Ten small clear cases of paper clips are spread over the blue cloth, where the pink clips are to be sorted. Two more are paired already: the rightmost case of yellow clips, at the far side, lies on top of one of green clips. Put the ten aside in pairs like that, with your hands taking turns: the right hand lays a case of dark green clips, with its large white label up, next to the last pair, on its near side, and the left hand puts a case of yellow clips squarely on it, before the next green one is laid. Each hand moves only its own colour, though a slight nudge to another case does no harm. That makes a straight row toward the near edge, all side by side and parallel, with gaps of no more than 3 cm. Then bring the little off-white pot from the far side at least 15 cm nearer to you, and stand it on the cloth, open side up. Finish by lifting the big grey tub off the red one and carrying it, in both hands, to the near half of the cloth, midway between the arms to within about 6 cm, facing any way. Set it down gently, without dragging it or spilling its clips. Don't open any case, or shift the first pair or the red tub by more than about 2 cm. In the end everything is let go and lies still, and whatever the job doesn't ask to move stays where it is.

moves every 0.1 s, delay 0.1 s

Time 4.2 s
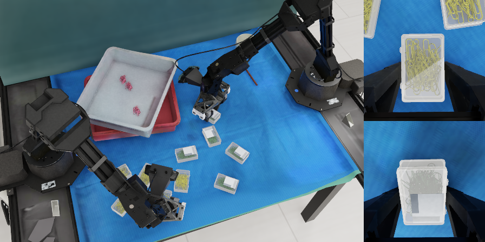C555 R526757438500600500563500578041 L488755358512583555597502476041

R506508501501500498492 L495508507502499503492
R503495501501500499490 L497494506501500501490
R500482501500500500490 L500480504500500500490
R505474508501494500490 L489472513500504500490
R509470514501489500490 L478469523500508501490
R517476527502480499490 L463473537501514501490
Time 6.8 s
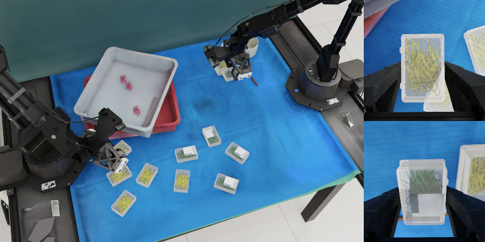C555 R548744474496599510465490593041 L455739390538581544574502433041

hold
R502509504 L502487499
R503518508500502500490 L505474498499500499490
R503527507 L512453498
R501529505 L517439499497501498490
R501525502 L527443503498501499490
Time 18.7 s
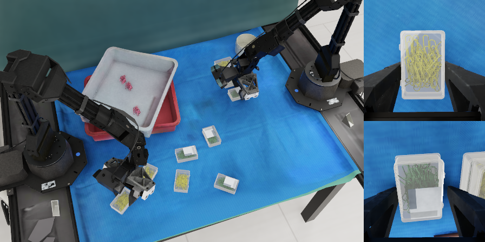C555 R554756462495599510466489593050 L460747355476588459416502554041

R496476496500500503500 L537464538500475497490
R500467484 L547474550500467498490
R502462474498500503500 L553478556500462498490
R513474452497500502506 L555481559500459498490
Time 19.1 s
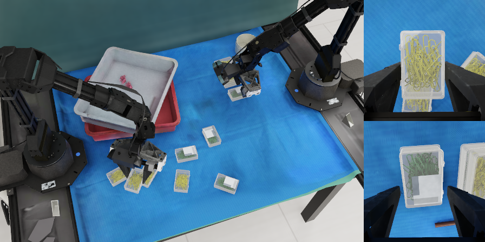C555 R555749460494599510466489593050 L472737368490588454403502525041

R521485437497501501506 L557482560500459498490
R519492425497500501510 L558483562501459497490
R517494423498499501507 L558483562501458497490
R507493426497500502510 L558485564501458497490
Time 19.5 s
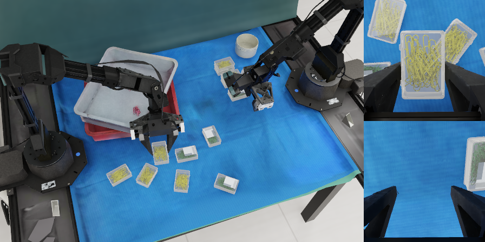C555 R562744439493600507469491595059 L489732388512588455403500475041

R501492429497500503506 L558486565501458496490
R491491436497501503500 L558487566501458496490
R485490440497501503500 L558487566502458496490
R475490447496501503500 L557489567502458496490
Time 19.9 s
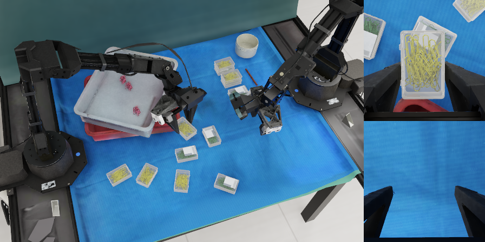C555 R562742416491599504470494595066 L507731409532589466429499430041

R469490453496501503500 L557490568503459496490
R459489462496502503500 L557492569503459496490
R453489468497502504500 L556491569504459496490
R443488476497502504500 L555493569504459496490
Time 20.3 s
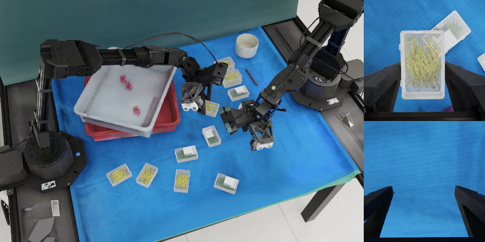C555 R552740401488599501472496596066 L525732429543589487473498404041

R436488483496502504500 L554492570505460496490
R426487491496502504500 L547496562505466496490
R420486496496502504500 L539500554505471497490
R423491501497502503500 L526503538504481497490
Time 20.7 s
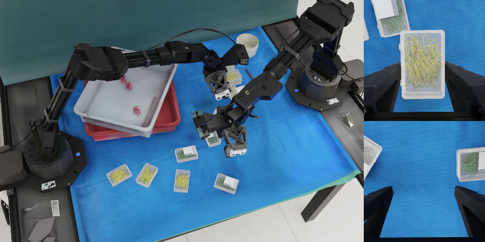C555 R530738395486599498474498596066 L541737449543590509521499402041

R429496506498502503500 L518504526505489496490
R451504504498502502500 L511494516504495495490
R470510501498501502500 L509485513504498495490
R485504497498500502500 L508478510504499494490
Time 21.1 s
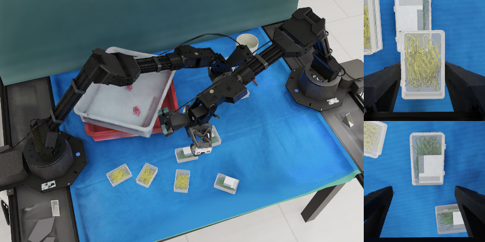C555 R509742398485599498477499597066 L544744455540591514534500406041

R492495494498499503500 L508478510504499494490
R494490495498499503500 L507478509504499495490
R495488496498499503500 L506479509503500495490
R495488496498500503500 L506480507503500496490
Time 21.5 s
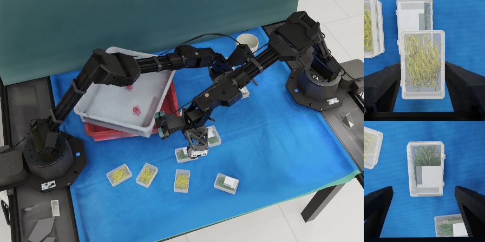C555 R508745398486599498477499597066 L545744456541590516534501406041

R495488496498500503500 L504483507503500496490
R496490497499500503500 L502486506502500497490
R497491498 L501489504
R498492499 L500492503
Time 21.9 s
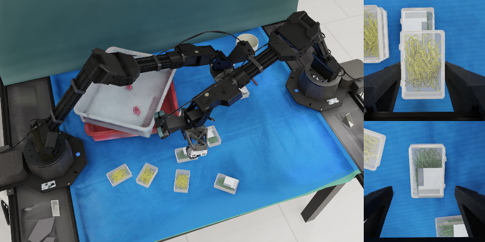C555 R507744397485599497476499597066 L546741457543588517534502406041

R499493498 L500496501
R499495499 L500498500
R500497499
hold
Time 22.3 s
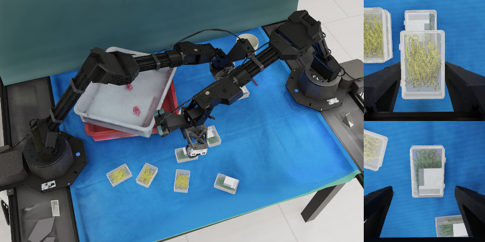C555 R506742397483599496476500597066 L546739457544588518534502406041

hold
hold
hold
hold
hold
